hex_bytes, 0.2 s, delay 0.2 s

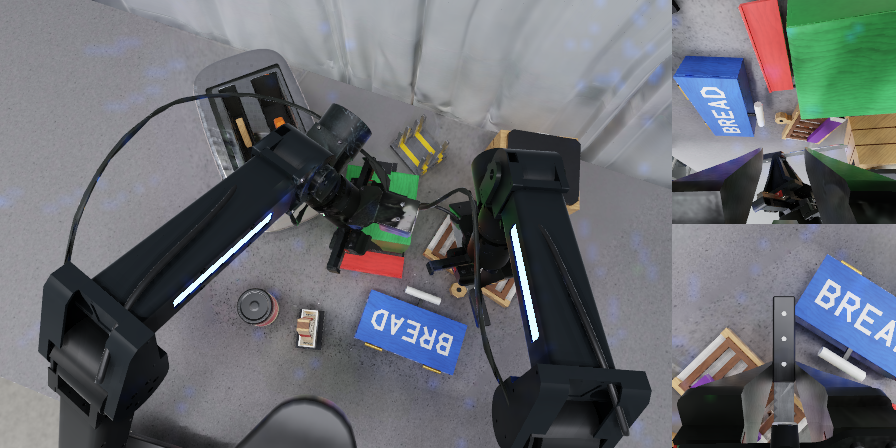R 219 693 89, 4 93 -38, -98 -4 -19, 20. L 66 642 154, 56 80 -23, 33 3 94, 36. Camera 797, 0 97 26, 100 0 0

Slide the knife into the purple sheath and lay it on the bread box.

8148607FD7477F3999FFF8027F98048088047FE919
